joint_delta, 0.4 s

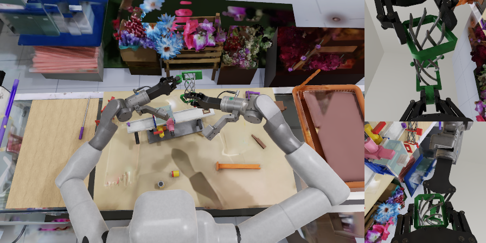R joints 112 63 -99 -99 9 -29 30, 490 -82 305, 41 81 -42, 9 43 90, 53. L joints -63 35 55 -83 9 -21 -16, 591 -36 289, 46 -88 5, -10 -11 -99, 14. Camera 41 -40 1125, 40 -1 -92, -3 -100 -1

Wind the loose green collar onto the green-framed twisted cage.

R537447500546514485594459 L441510510493494500410486
